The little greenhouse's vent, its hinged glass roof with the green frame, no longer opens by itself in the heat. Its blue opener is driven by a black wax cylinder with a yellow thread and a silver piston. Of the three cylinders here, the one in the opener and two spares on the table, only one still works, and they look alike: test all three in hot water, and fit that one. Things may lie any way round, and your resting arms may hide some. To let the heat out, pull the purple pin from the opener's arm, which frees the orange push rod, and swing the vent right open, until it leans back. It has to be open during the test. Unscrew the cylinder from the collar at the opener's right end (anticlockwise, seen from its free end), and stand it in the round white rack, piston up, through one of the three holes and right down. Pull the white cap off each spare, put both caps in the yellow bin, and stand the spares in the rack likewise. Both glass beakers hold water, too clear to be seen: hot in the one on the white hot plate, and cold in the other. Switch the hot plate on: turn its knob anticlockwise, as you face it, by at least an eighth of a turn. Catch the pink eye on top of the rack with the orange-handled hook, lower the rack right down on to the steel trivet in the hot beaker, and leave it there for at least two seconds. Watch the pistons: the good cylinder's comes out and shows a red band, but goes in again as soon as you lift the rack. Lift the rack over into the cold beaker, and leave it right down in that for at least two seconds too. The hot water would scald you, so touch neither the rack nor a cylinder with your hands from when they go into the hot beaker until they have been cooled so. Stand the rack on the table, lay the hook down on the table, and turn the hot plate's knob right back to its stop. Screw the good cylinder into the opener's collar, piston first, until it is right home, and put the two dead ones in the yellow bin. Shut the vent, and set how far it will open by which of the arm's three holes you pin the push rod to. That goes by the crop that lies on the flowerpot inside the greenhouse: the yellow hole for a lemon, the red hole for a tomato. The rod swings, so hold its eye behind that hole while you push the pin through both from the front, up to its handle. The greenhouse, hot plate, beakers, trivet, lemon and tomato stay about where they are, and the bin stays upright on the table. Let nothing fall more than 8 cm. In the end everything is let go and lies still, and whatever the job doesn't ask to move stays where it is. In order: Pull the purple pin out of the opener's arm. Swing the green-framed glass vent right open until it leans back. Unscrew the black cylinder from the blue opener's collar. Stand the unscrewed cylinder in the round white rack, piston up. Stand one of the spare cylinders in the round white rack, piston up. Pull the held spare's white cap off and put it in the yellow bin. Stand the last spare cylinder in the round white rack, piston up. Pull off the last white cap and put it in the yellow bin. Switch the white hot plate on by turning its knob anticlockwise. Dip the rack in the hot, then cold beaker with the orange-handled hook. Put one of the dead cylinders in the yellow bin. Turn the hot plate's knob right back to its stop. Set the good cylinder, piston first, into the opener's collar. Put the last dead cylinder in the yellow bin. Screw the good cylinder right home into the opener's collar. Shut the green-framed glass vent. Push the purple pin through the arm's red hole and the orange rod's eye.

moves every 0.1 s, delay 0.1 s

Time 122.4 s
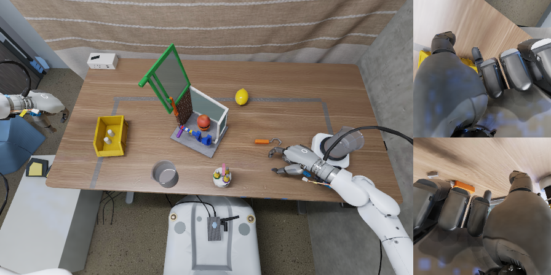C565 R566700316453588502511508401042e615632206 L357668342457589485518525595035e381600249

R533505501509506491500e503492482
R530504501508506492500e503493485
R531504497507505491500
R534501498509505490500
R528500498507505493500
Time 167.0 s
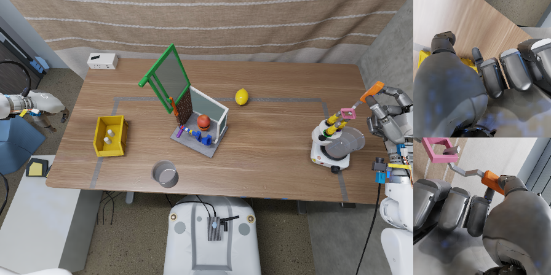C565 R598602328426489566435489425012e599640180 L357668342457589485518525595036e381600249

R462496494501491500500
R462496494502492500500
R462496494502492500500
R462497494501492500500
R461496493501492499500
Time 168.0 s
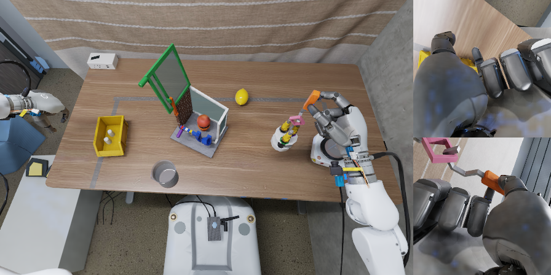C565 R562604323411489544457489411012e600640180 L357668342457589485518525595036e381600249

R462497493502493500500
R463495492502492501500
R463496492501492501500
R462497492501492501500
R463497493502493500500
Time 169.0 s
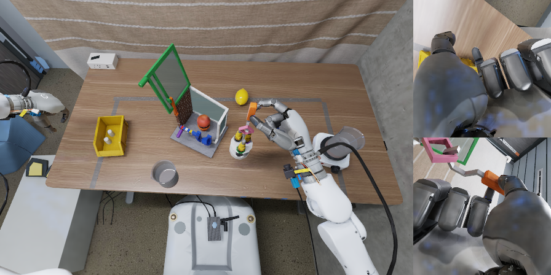C565 R526608318403490522480489403012e600644189 L357668342457589485518525595036e381600249

R464498493501492501500
R464499493501492501500
R464499492501492501500
R465499492501493500500
R465499492502493500500
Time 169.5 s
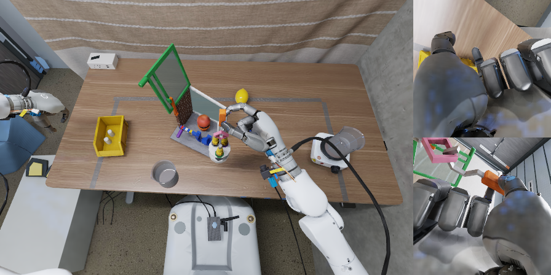C565 R508610314401489509492489401012e599647197 L357668342457589485518525595036e381600249

R464499492502492501500
R466499492501492502500
R466499493501492502500
R465499493501491501500
R466499493501491501500
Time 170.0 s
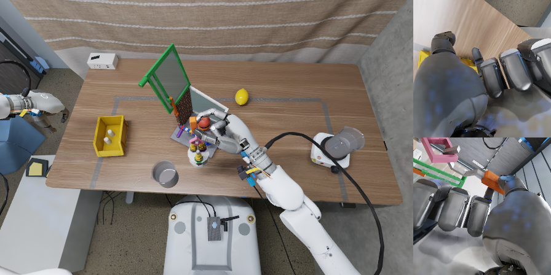C565 R491613311401489495506489401012e595651206 L357668342457589485518525595036e381600249

R466499493501491501500
R465501492501491501500
R467500492501491501500
R469500493501491502500
R472500494501492502500
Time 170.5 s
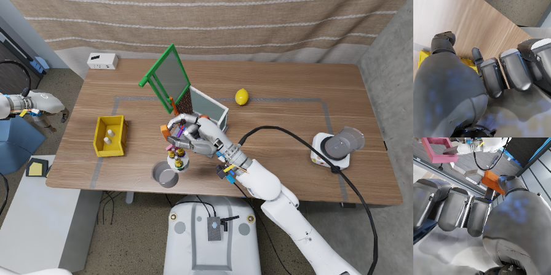C565 R474616307403490479522489403012e589655216 L357668342457589485518525595036e381600249

R477499495501493501500
R486496497502496501500
R489496498502496501500
R489497497501496502500
R490496498501496502500
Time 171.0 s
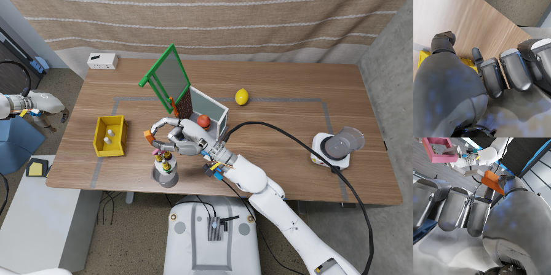C565 R464618306405490470531489406012e584657223 L357668342457589485518525595036e381600249

R492496498501497502500
R494495498501498501500
R496495498
R496495499501498501500
R495496498501497502500
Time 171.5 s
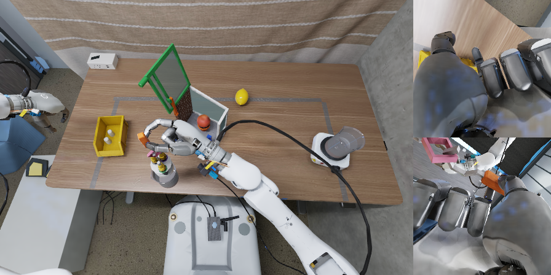C565 R461620305407490465536489407012e582657225 L357668342457589485518525595036e381600249

R495496498501497502500
R497495499
R499493500
R501493500
R501493500
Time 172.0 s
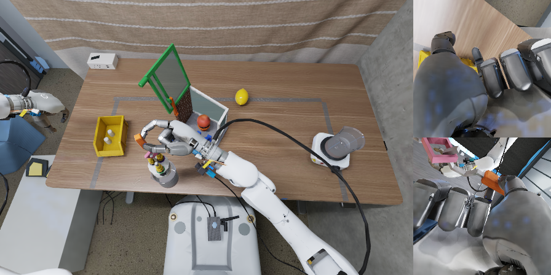C565 R459620304408490462539489408012e580657227 L357668342457589485518525595036e381600249

R501493500
R501493500
R501494500
R501496500
R501498500
hold
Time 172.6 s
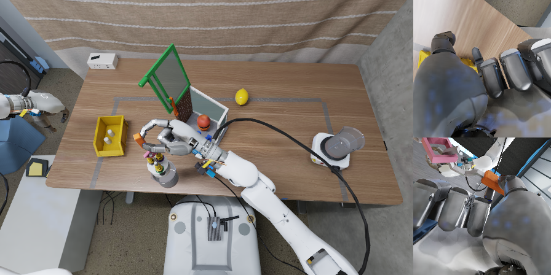C565 R459619304408489462539490408012e580657227 L357668342457589485518525595036e381600249

hold
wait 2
R500504500
R500509501
R500514501
R500515499498500499500
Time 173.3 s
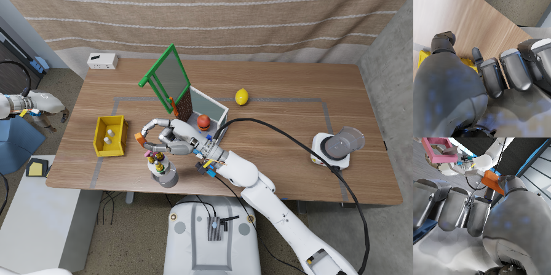C565 R459620305408488463538491408012e580658227 L357668342457589485518525595036e381600249

R499516498
R499517498
R499519499
R498518499
R498520499
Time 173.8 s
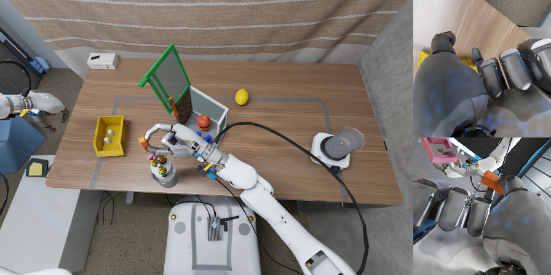C565 R460626305408488463538490408012e580658225 L357668342457589485518525595036e381600249

R498522498
R498527498
R497530498
R497532498
R497531498
